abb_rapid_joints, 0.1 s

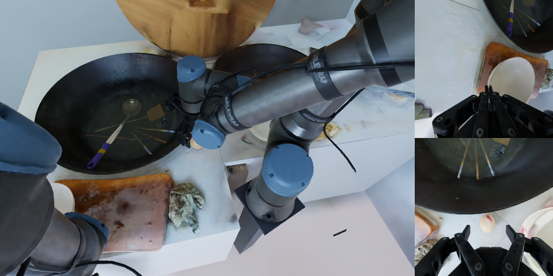R joints -49 -80 -146 -45 91 21, 307 -212 47, 0 0 -100, 33 -94 0, 87. L joints -45 -75 -136 -77 82 61, 293 352 108, -9 -32 -94, -24 -91 34, 4. Camera -122 -1 716, 50 -30 -81, -52 -86 0
T_ROB_R: MoveAbsJ [-49.2,-79.8,-146.3,-44.7,91.4,21.2], vmax, fine, tool0;
T_ROB_R: g_MoveTo 87.0;
T_ROB_L: MoveAbsJ [-45.3,-74.5,-136.1,-76.5,82.0,60.9], vmax, fine, tool0;
T_ROB_L: g_MoveTo 3.8;

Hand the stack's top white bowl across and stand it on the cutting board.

T_ROB_R: g_MoveTo 84.7;
T_ROB_L: g_MoveTo 0.0;
